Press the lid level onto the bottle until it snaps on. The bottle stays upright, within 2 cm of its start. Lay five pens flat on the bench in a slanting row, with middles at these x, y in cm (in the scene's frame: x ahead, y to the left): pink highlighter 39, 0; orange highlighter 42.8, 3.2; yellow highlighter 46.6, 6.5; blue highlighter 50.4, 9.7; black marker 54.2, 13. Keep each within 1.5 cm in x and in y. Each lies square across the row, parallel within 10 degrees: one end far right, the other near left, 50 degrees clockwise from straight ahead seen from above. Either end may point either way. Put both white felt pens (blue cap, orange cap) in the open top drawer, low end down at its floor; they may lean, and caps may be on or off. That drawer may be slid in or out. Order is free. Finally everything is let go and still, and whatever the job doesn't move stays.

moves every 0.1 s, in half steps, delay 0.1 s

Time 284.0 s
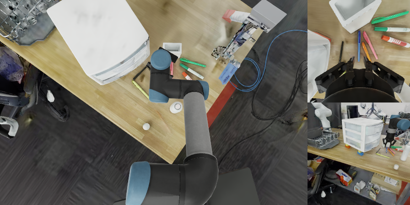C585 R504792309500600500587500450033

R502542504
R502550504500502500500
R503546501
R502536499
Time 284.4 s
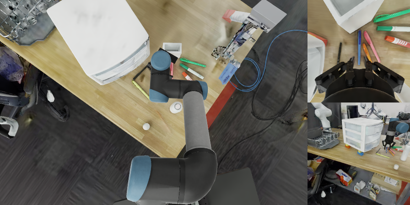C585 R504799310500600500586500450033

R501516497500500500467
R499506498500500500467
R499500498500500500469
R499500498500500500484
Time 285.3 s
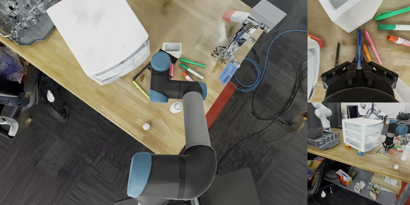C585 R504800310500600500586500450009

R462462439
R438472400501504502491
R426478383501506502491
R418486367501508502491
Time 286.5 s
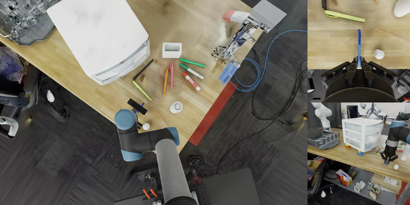C585 R470796254500600500581500442009

R492530490
R499518498
R499510498
hold
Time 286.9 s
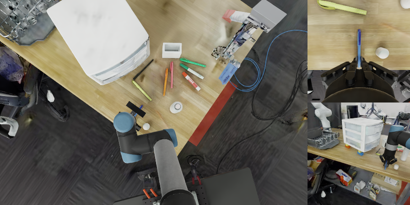C585 R469801252500600501581500442009

hold
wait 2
R499500498500500500517
R499498498500500500517
R502482499500502500517
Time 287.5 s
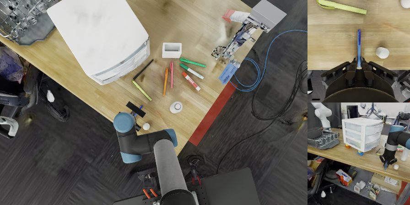C585 R469801252500600500581500442014

R502466499500502500508
R522444495500512500500
R542436488500522500500
R573432480500538500529
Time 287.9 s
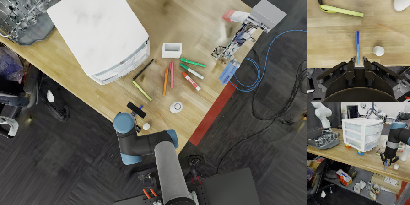C585 R471795251500600500579500439026

R588438472500546500529
R582458475500542500528
R565476480500532500516
R535506490500518500500
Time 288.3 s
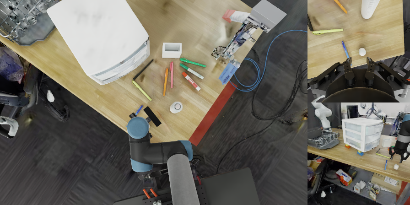C585 R485786247500600500561500421054

R518524495500508500500
R504524498
R502510499
hold
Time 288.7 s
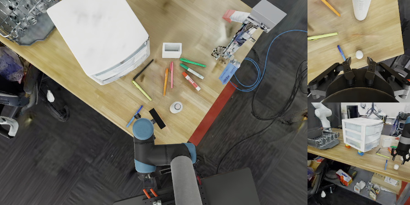C585 R488789246500600500557500418056

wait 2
R503516501
R503530501
R503552501
R502560499
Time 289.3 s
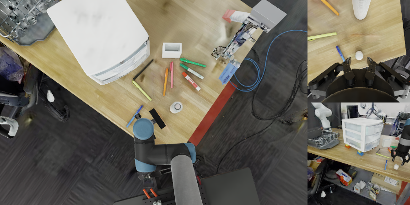C585 R488792246500600500557500418056

R502556499
R502540499
R502518499500500500460
R502506499500500500460
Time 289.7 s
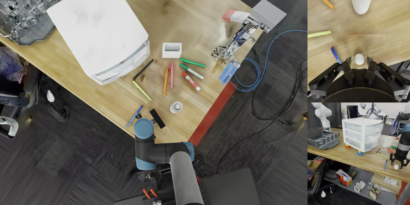C585 R488800246500600500557500418055

R502500499500500500460
R502500499500500500461
R502496499500500500469
R500498500500500500469
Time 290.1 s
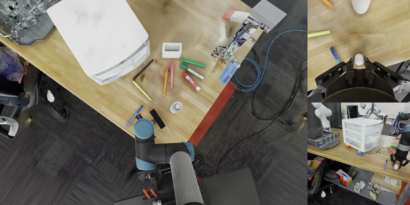C585 R488801246500600500557500418032

R500496500500500500469
hold
hold
R501480502
R501462502
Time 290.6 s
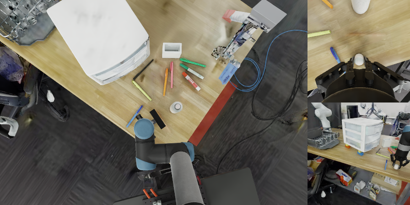C585 R488800246500600500557500417032

R520426512
R537404525
R561382540
R569376546
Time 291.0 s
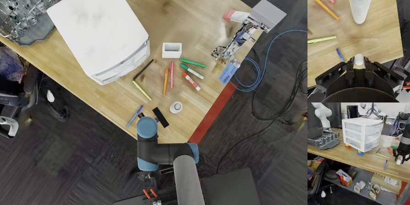C585 R492787248500600500557499417032

R579372552
R580374554
R582388553
R579402552
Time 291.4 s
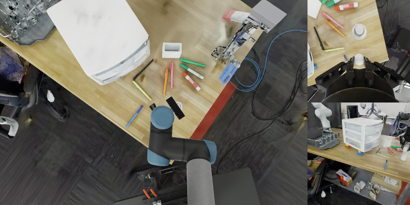C585 R506765257500600500557500417032

R562430541
R544450530
R521476513
R510488506
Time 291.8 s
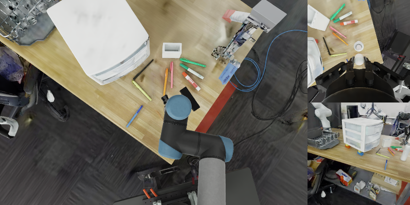C585 R517753264500600500556500417032

hold
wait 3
R512500509
R524504519
R533516527
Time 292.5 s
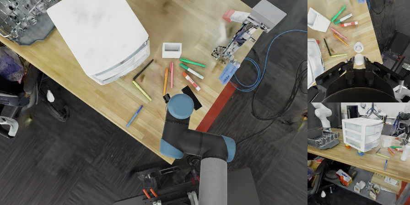C585 R518752265500600500557500418032

R535528526
R523534517
R511532508
R501526502
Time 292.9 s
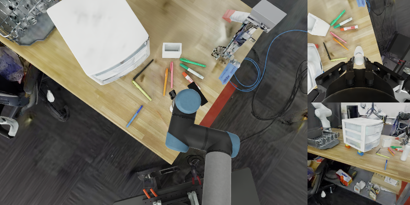C585 R524756268500600500557500418032

R500522500
R500520500
R499520498
R499522498
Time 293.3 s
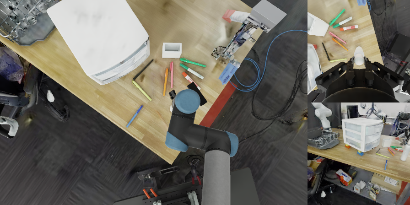C585 R524760269500600500557500418032

R499520498
R499516498
R499510498
R498508496
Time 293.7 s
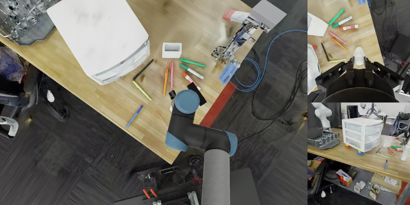C585 R524762269500600501557500418032

R499506498
R499506498
R499506498
R499504498
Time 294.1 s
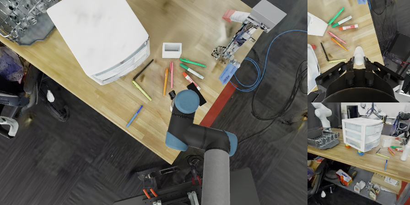C585 R524762269500600500557500418032

hold
hold
R500502500
R500504500
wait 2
R499504498
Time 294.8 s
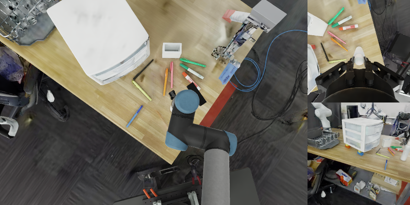C585 R524762269500600500557500418032

R499504498
R499504498
R498502496
R498502496
R498504496
R499498498
R499494498
R498494496
R499496498
R498496501
R498496501
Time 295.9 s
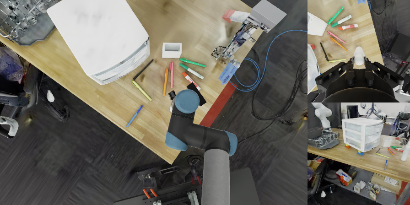C585 R524762268500600500557500418032

R499496503
R501496502
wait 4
R500502500
R500506500
R500504500500500500521
R500502500500500500521
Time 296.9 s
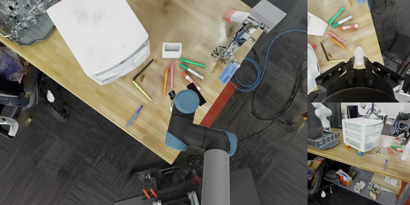C585 R524762269500600500557500418032

R500480500500500500521
R500458500500500500514
R495442503500506500500
R489444504500510500500
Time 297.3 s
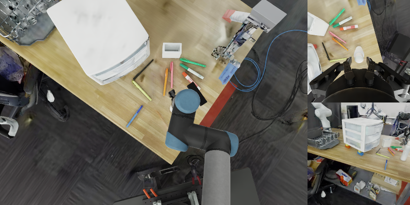C585 R523758269500600500556500417052

R464468513499532498479
R441490521497550499479
R413530537497578499480
R400552546499592498500
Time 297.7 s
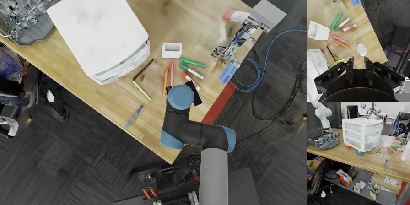C585 R516752271501600499536499407033

R394586556499602498500
R398600559501602497500
R405616559500598500500
R407618558502594499500
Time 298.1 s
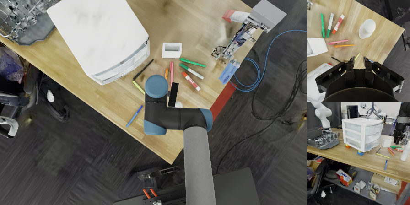C585 R497767281501600499475499403031

R422610550501580502500
R435598543502568499500
R462576526500540500500
R478564514500522500500
